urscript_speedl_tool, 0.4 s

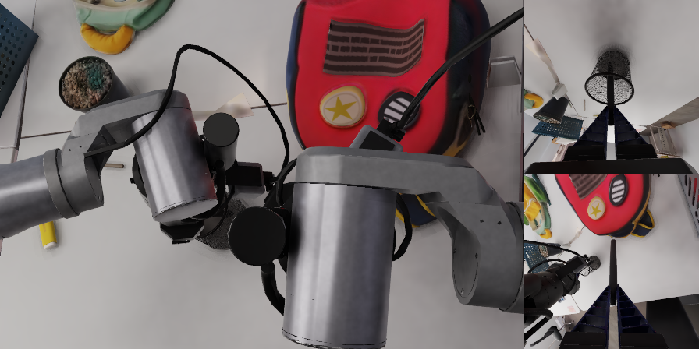R -175 639 167, -27 91 33, 75 41 -53, 13. L -411 759 250, -39 92 8, 8 13 -99, 12. Camera 879, -33 88 33, 93 35 0

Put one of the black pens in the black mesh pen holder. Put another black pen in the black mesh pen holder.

speedl(in_tool([-0.001, 0.000, 0.000, 0.00, 0.00, 0.00]), a=5) # right
rq_move(255) # right
speedl(in_tool([0.014, 0.001, 0.018, 0.00, 0.01, -0.01]), a=5) # left
rq_move(192) # left
